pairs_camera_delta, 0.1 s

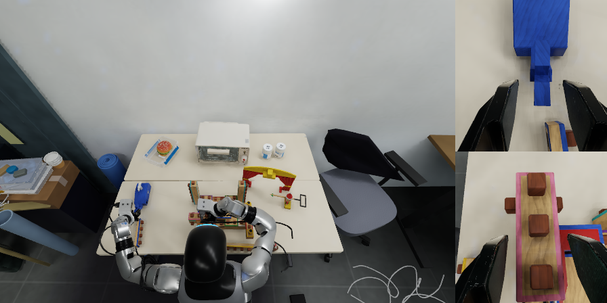R -113 288 932, -70 45 55, 0 -77 63, 48. L -448 289 1014, -4 -10 99, 100 -3 3, 37. Camera 1030, 1 -63 -78

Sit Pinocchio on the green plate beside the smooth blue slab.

R: position x=+11 y=-12 z=-16 rotation rx=-0.1 ry=+0.0 rz=-0.1 grip=+1 | L: position x=+0 y=+0 z=+0 rotation rx=-0.1 ry=+0.0 rz=+0.0 grip=+1
